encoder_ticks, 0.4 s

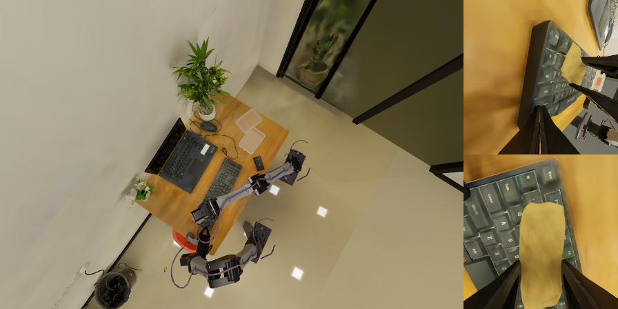R joints 55 158 150 -67 0 -21, 336 221 36, 15 21 -97, 96 -26 9, 42. L joints 38 119 61 -52 47 28, 287 318 30, 28 -71 -64, 18 -62 77, 0. Camera 259 74 1307, 8 -17 -98, -89 -46 1
2669,3847,3752,1289,2046,1812,42,2478,3400,2746,1461,2586,2367,0

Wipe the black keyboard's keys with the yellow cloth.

2669,3852,3753,1313,1999,1817,34,2475,3404,2746,1453,2580,2366,0
